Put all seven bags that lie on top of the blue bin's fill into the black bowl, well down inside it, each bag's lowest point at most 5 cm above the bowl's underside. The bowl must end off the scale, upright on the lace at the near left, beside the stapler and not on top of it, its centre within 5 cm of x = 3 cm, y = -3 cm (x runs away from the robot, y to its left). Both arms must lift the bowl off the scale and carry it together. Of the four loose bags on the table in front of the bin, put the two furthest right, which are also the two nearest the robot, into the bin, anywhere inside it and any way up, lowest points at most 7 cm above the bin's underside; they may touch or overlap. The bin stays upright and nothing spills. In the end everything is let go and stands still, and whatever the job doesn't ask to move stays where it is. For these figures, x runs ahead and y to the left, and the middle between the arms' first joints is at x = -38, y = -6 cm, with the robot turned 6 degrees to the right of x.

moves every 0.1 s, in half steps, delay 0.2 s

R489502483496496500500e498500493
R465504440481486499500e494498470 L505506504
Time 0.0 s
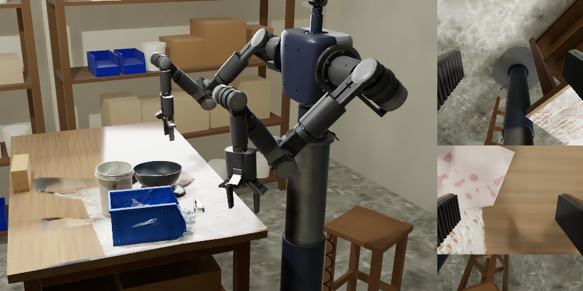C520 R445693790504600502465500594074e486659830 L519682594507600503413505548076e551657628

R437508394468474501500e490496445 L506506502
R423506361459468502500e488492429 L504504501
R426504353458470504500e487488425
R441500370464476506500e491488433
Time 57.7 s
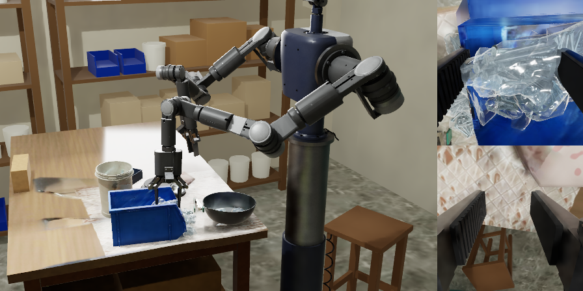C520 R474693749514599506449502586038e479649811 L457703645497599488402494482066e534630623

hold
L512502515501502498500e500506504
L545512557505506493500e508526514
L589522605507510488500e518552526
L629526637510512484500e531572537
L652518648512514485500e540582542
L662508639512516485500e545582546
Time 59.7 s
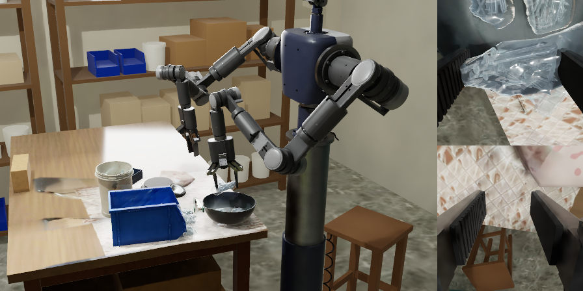C520 R474693749514599506449502586038e479649811 L508708690513599500401513498066e548656637

L506526507
L501528503
L501530498
L503530499
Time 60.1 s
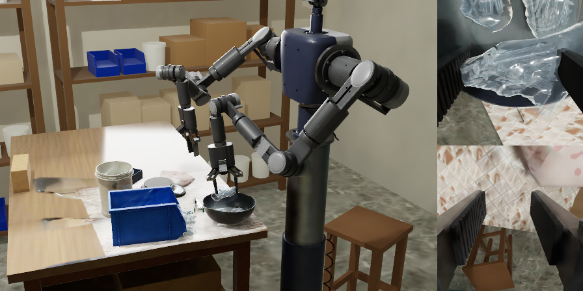C520 R474693749514599506449502586038e479649811 L508714690513599500401513498066e551660639

L503524499e515514512
L501524498e514514514
L502528505
L504530501
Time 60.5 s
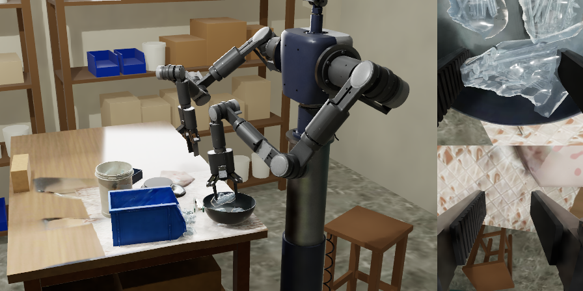C520 R474693749514599506449502586038e479649811 L508719689513599499401513498066e553662639

L503522499
L503516499
L500512500
L500506500500502500514
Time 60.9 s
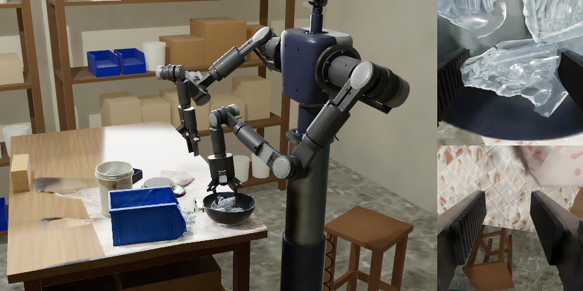C520 R474693749514599506449502586038e479649811 L508724689513599500401513498066e555663639

L501502498500502500509
L500500500500500500507
Le503502510
hold
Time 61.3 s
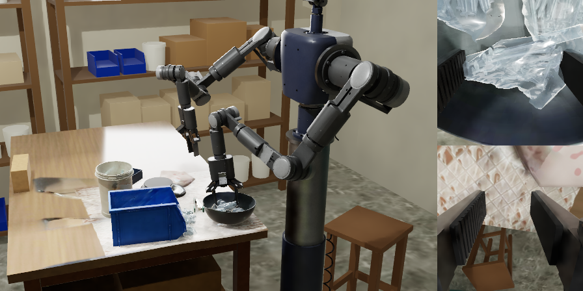C520 R474693749514599506449502586038e479649811 L508725689513599500401513498072e555664639

hold
hold
L500488500
L500476500
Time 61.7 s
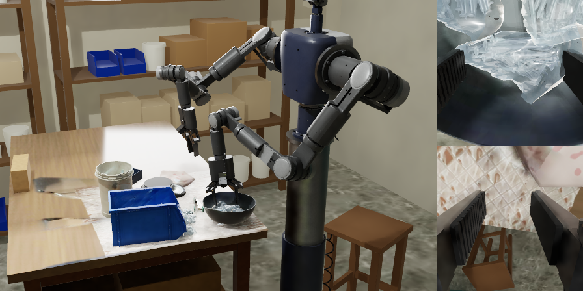C520 R474693749514599506449502586038e479649811 L508725689513599499401513498073e555664640

L498472499
L498470499
L498474499
L497474501500500500495
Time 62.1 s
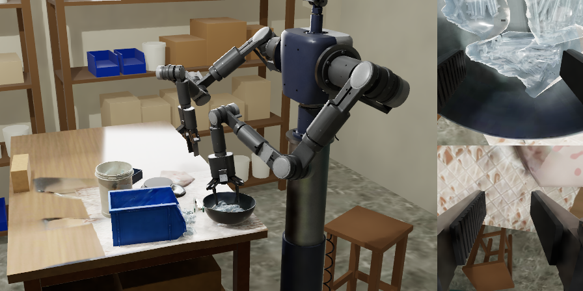C520 R474693749514599506449502586038e479649811 L508721689514599499401514498073e554663640

L497472501500500500495
L497470501500500500495
L497470501500500500490
L499470502500500500490
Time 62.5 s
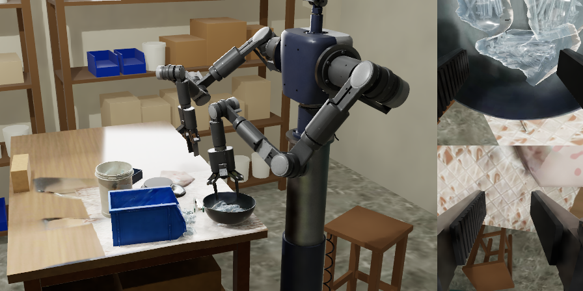C520 R474693749514599506449502586038e479649811 L508716689514599499401514498068e553662641

L497470501500500500490
L497482501500500500490
L498494499499500502490
L500500500500500500490
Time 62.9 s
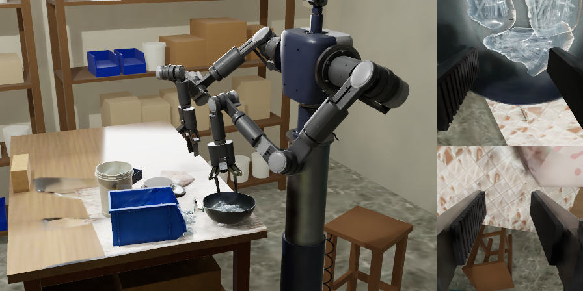C520 R474693749514599506449502586038e479649811 L508710689514599499401514498054e551660642

L500500500500500500490
L500500500500498500491
hold
hold
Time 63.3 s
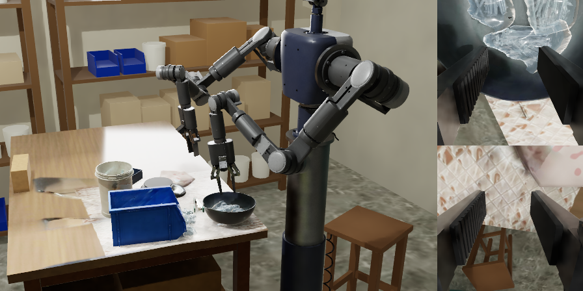C520 R474693749514599506449502586038e479649811 L508709689514599499401514499038e551660642

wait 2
L491500495e497496497
L470498483e484482490
L441496463496496500500e469464480
L414490443496492500500e455444473
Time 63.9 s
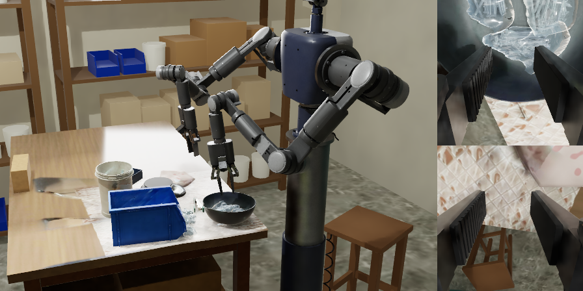C520 R474693749514599506449502586038e479649811 L507709688514599499401514498035e550658642

L395482425496490500500e446428467
L385470413497488503500e444414467
L383458408499486504500e445406465
L387450407500484504500e450398469
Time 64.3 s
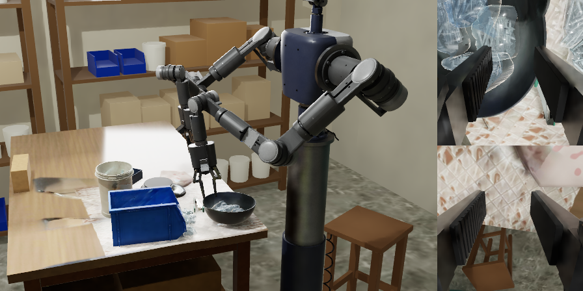C520 R474693749514599506449502586038e479649811 L489708677514599498401514493035e541647637

L397442409502484505500e457398471
L411440418504486506500e465404474
L428442431506488507500e473416480
L447452446504490506500e484436486
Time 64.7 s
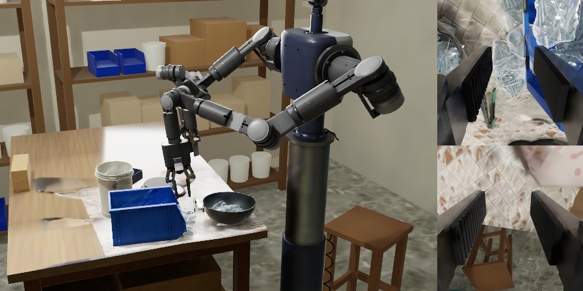C520 R474693749514599506449502586038e479649811 L467698659511599501402511484035e532628631

L469470469503494503500e489460494
L488486487e496482499
L497496497
hold
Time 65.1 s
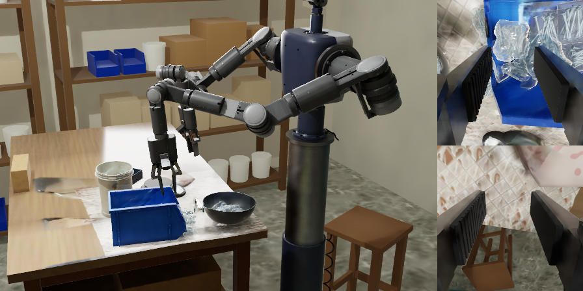C520 R474693749514599506449502586038e479649811 L458691650508600504403509479035e529617628

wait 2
L502512501499498502500
L503524503
L505530504499500502500
L505530504499500504500
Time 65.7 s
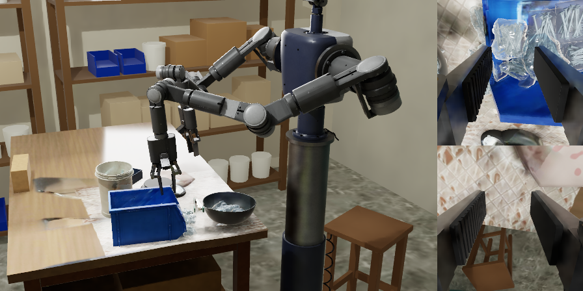C520 R474693749514599506449502586038e479649811 L458691650507600505403508478035e529618627

L506532502e512526474
L508532503499500504500e510520472
L504524495
L505526498
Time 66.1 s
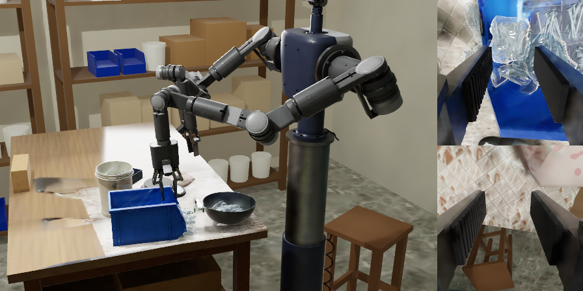C520 R474693749514599506449502586038e479649811 L458697651505600504403506478035e531623625

L506528502501500503500
L506530502500500504500e511524481
L506532500
L505530498497500503500
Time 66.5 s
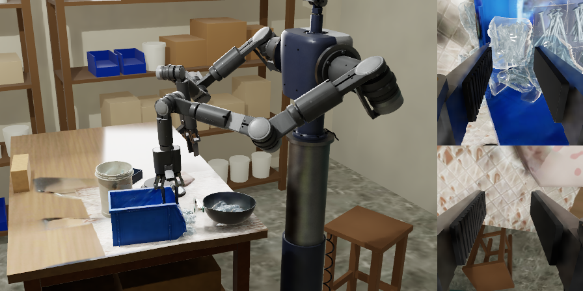C520 R474693749514599506449502586038e479649811 L459702652502600504402503478035e533627622

L506530502
L506524502499500502500
L504524501
L502528501
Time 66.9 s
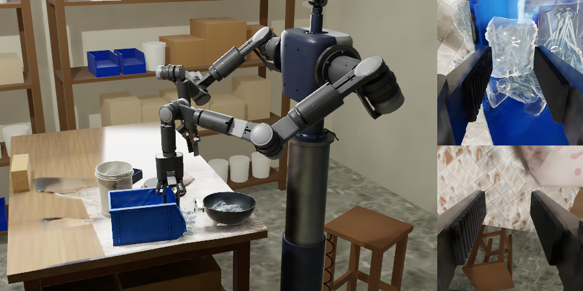C520 R474693749514599506449502586038e479649811 L460708652500600503402501478035e535631621

L502530501
L503530499
L503520499
L502514501
